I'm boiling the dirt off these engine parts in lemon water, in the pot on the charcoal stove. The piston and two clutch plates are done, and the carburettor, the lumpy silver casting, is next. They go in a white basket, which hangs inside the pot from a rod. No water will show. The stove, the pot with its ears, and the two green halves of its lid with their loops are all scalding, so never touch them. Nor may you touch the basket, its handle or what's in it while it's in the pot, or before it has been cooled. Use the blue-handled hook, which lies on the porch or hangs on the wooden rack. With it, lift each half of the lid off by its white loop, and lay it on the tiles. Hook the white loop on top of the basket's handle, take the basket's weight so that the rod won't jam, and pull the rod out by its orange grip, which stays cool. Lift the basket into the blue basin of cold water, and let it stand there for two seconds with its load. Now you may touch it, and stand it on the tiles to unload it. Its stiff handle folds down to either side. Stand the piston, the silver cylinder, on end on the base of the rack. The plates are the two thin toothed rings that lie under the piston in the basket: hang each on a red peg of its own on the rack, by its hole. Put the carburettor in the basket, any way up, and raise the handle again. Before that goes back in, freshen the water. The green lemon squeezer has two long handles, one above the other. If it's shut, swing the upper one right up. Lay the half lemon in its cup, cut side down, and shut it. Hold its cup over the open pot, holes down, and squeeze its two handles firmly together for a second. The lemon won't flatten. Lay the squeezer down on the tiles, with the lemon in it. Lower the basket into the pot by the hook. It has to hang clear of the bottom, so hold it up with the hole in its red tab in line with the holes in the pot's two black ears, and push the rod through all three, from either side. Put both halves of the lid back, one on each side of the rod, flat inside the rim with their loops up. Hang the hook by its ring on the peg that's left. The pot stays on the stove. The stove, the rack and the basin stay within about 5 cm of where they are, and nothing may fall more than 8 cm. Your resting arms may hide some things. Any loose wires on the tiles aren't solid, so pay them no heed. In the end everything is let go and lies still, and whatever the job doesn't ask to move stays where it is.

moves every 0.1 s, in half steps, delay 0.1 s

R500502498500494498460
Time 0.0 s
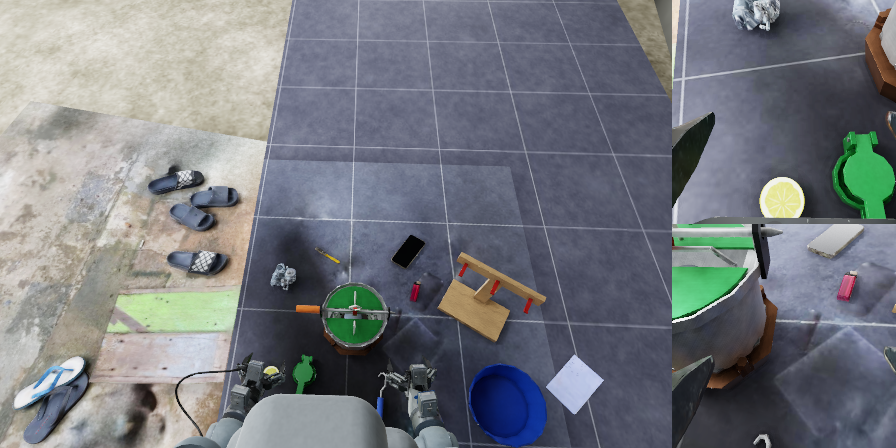C561 R550810309493559580600501509102e571731164 L446812309516562577598499480102e417732169

R497504497501490494460
R497512488501478487460
R491518481500466484477e576478517
R490526476499456478489e595472529
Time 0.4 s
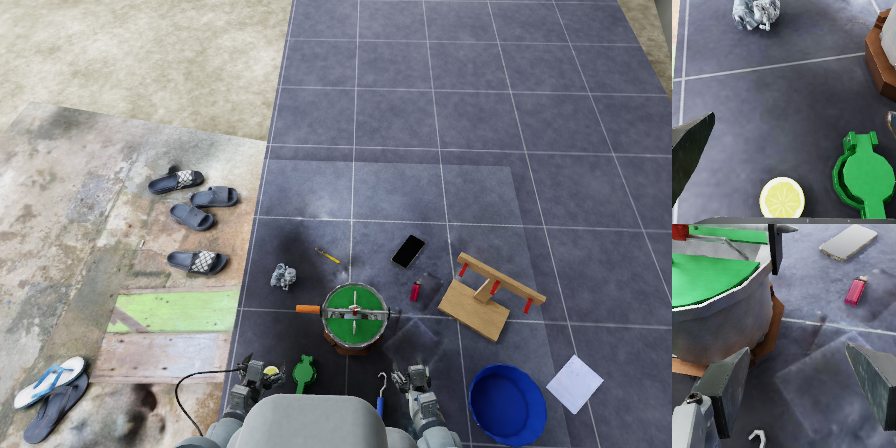C561 R549811308486559580598495520058e577729166 L446812309516562577598499480102e417732169

R488528474498450474500
R487530472498448474500
R488528474500448473500
R488526476500448473500
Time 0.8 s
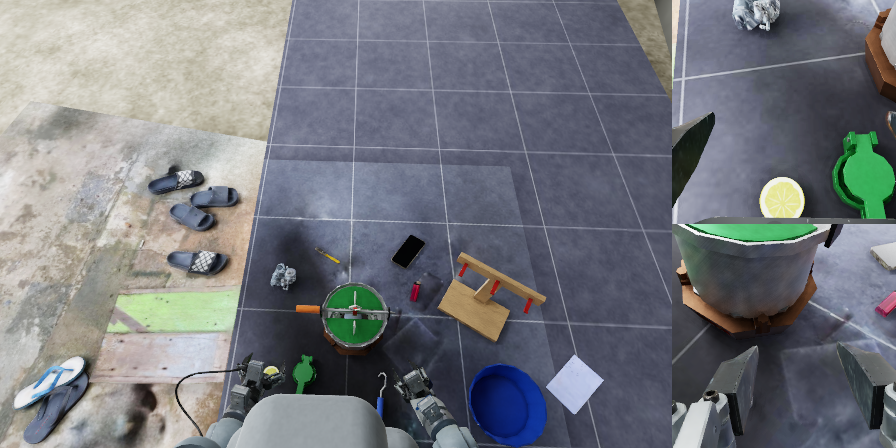C561 R547817302471564571582478553051e595723173 L446812309516562577598499480102e417732169

R486526475500448475500
R488526476500448475500
R488528476498448474500
R489526478500448473500
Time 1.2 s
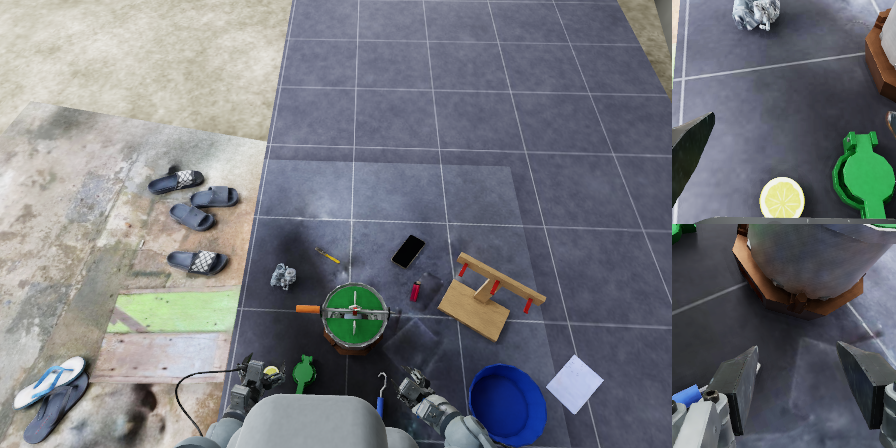C561 R545822297459570558552466579051e610719184 L446812309516562577598499480102e417732169

R487524479500448473500
R486526475500448475500
R486524477500448475500
R488526476500448475500
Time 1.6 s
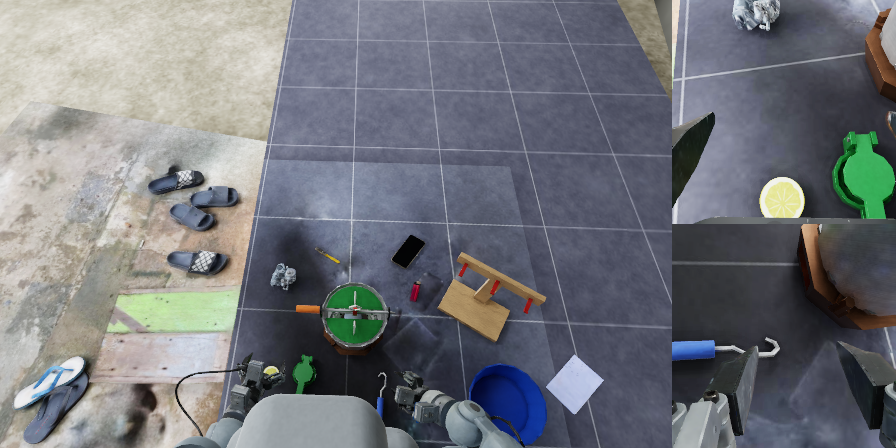C561 R542827292454579541512460591051e619717197 L446812309516562577598499480102e417732169

R487524479500448475500
R487524479500448473500
R487522479500448475500
R483520479500448475500
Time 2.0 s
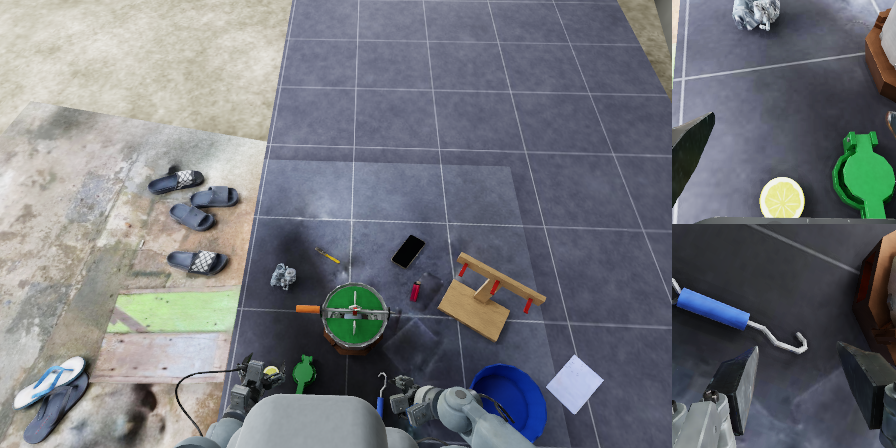C561 R541833286459588524470462588051e622720208 L446812309516562577598499480102e417732169

R485522479500448475500
R479520480501448477500
R483522479500448475500
R480522478500448475500
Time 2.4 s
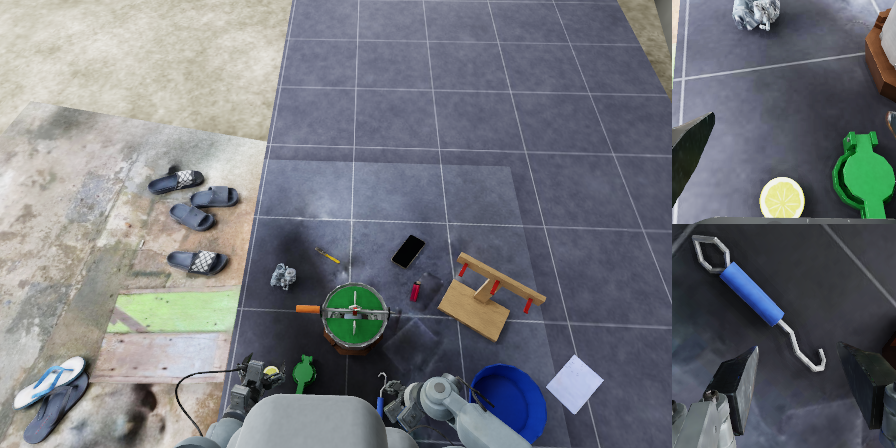C561 R539838282470595510433472569051e619728216 L446812309516562577598499480102e417732169

R480522478499448478500
R482524478498448476500
R487526479500448475500
R483522479499454480500
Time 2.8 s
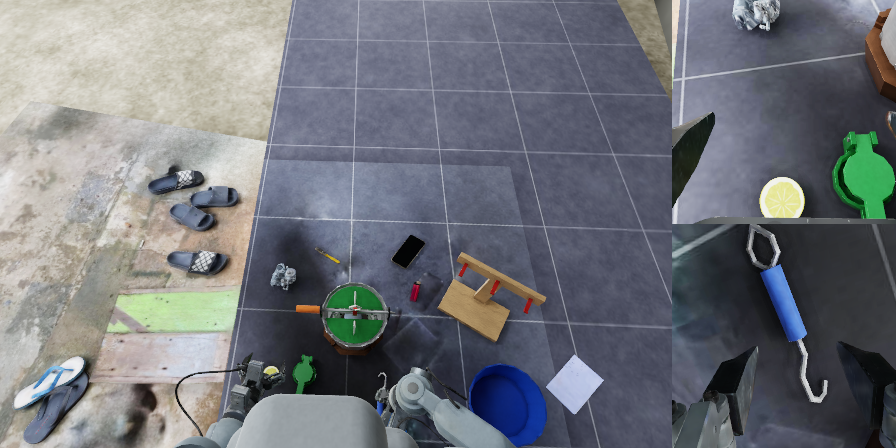C561 R537842277486599501409487539051e614737223 L446812309516562577598499480102e417732169

R487520480500460482500
R491512490501472487500
R494508491498482492500
R500504498499492496500
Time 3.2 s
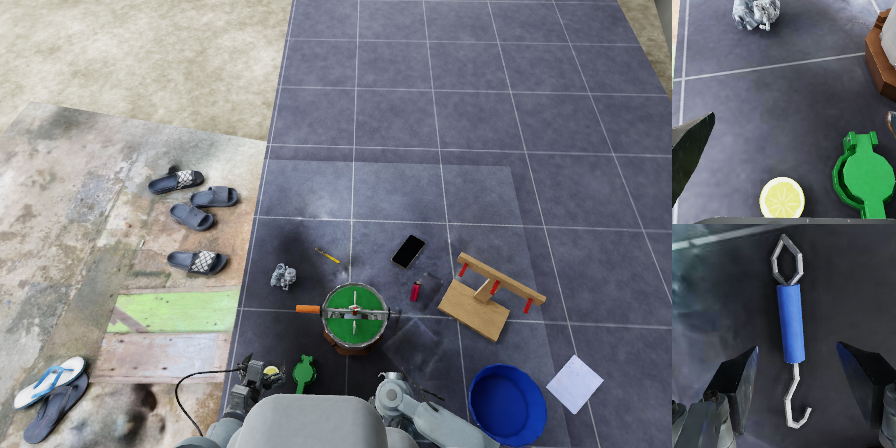C561 R535845274498600498401498515051e609744228 L446812309516562577598499480102e417732169

hold
Re502498510
Re502498510
hold
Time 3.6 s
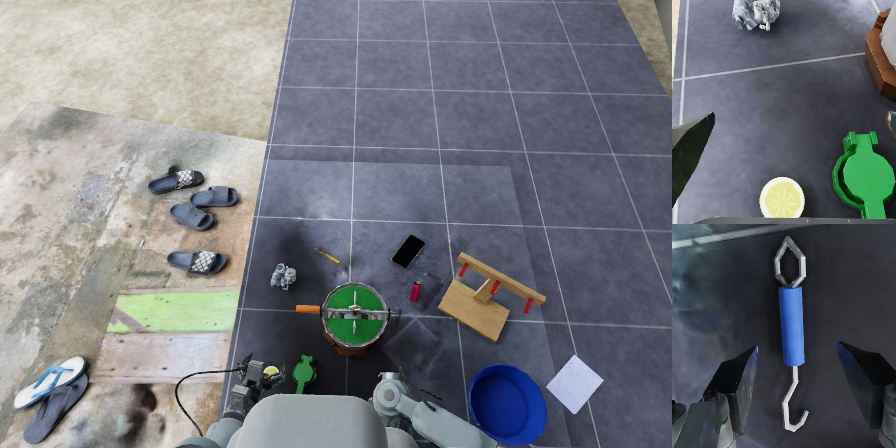C561 R534846274499600498401499513051e608744229 L446812309516562577598499480102e417732169

hold
hold
R500510502
R502520501
R502540500
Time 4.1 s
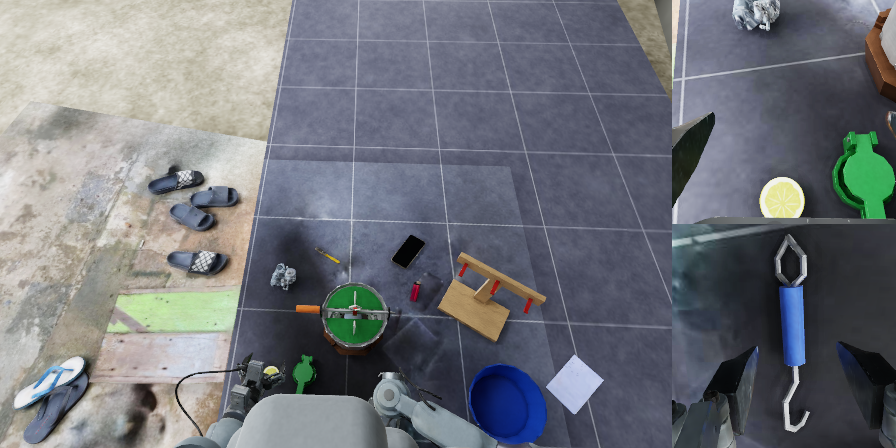C561 R535847274499600498401499513051e608744230 L446812309516562577598499480102e417732169

R502558500498498499500
R501562496
R504558499
R503544497
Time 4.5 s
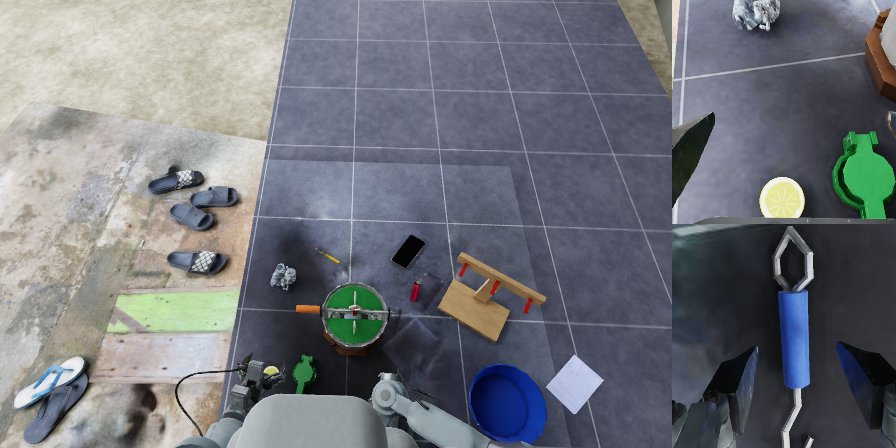C561 R535857274499600498401499512051e605747230 L446812309516562577598499480102e417732169

R503536497
R500522500
R500514500
R498506500498498500460
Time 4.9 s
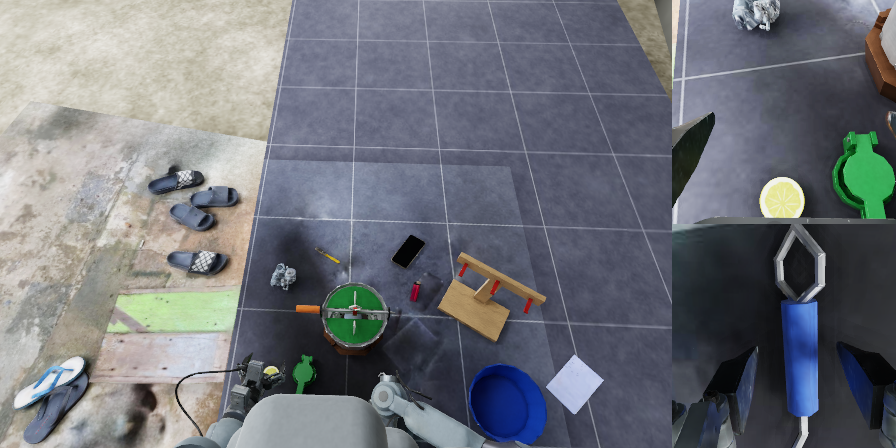C561 R535863274499600497401500513051e603749230 L446812309516562577598499480102e417732169

R498502499498498500460
R498500500500500500460
R498500500500500500478
R498500500500500500481
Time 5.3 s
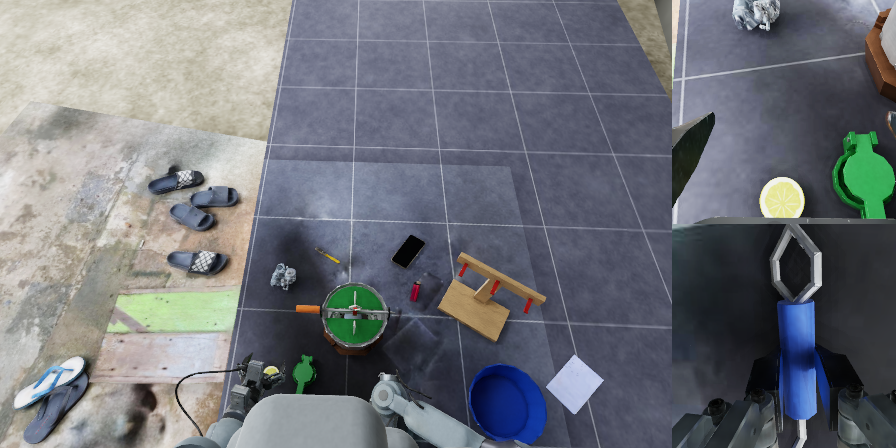C561 R535864274499600497401500512020e603749231 L446812309516562577598499480102e417732169

R498500500500500500481
R498500500500500500481
R498484500
R500468500
R499436502
R498412500
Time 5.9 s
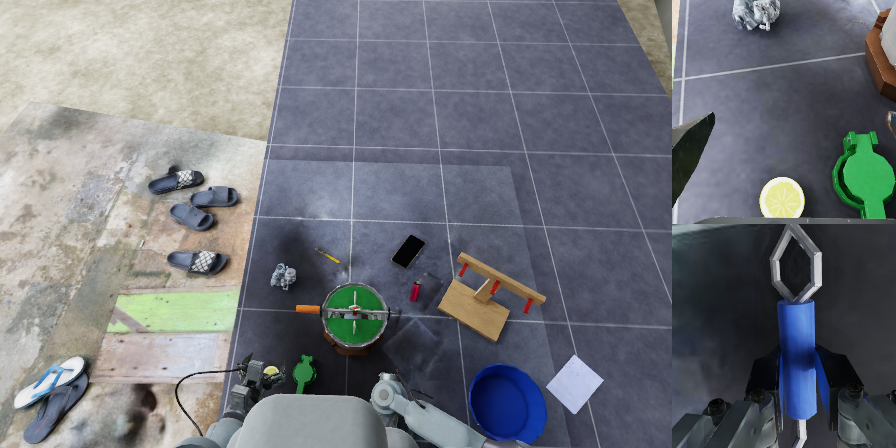C561 R536860273500600496401500512020e604748231 L446812309516562577598499480102e417732169

R493424504
R491444504e519482512
R496474501e513488511
R499490502
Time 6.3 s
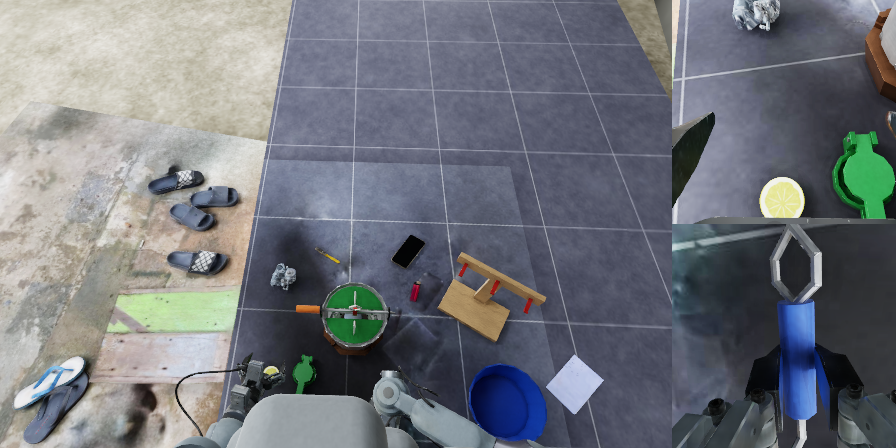C561 R535847273499600496401500513020e608744231 L446812309516562577598499480102e417732169

hold
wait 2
R498486507497502503490
R497474513495506505490
R497442540493514512490
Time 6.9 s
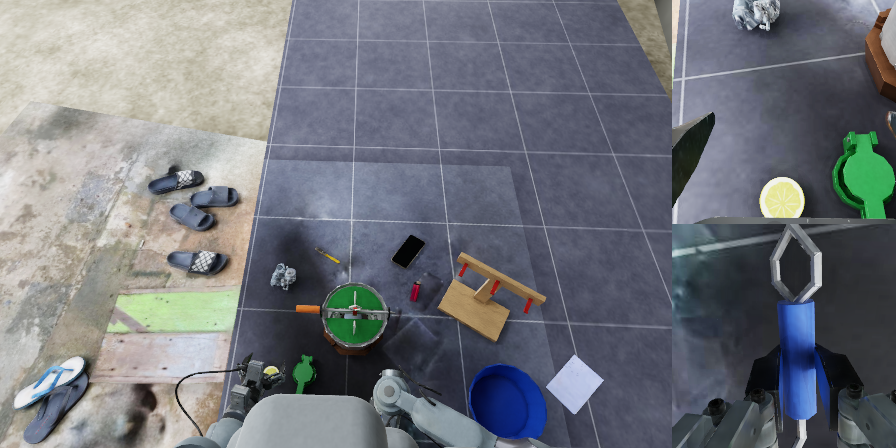C561 R534845273498600494401499514020e609743233 L446812309516562577598499480102e417732169

R494418551488522517490
R493394574486528520490e534460549
R490382578483530525490e537450561
R494376588483532525490
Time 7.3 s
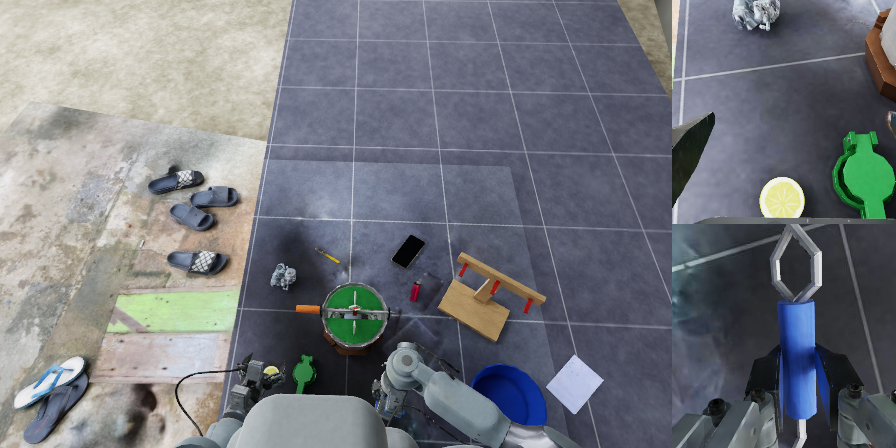C561 R531829280482597483406488531020e614738238 L446812309516562577598499480102e417732169

R496378585483532523490
R493382584481532523490e526450547
R496382585481534525490e528444549
R498386587479532526490
